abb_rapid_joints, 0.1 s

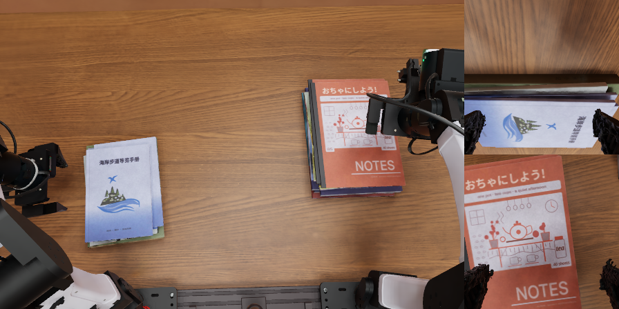R joints -8 85 73 -58 -1 0, 337 -296 185, 38 -5 -92, -13 -99 0, 89. L joints 36 99 71 -69 12 -58, 241 387 101, 3 -24 -97, 99 10 0, 89. Camera 32 35 897, 32 -1 -95, -3 -100 0
T_ROB_R: MoveAbsJ [-7.5,85.2,72.8,-57.9,-1.0,0.0], vmax, fine, tool0;
T_ROB_R: g_MoveTo 89.0;
T_ROB_L: MoveAbsJ [36.1,98.7,70.9,-69.2,12.0,-58.4], vmax, fine, tool0;
T_ROB_L: g_MoveTo 88.8;

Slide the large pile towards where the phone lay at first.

T_ROB_R: MoveAbsJ [-11.2,89.1,75.8,-60.9,-3.4,3.8], vmax, fine, tool0;
T_ROB_R: g_MoveTo 89.6;
T_ROB_L: MoveAbsJ [36.1,98.8,72.2,-70.5,11.8,-58.5], vmax, fine, tool0;
T_ROB_L: g_MoveTo 89.6;
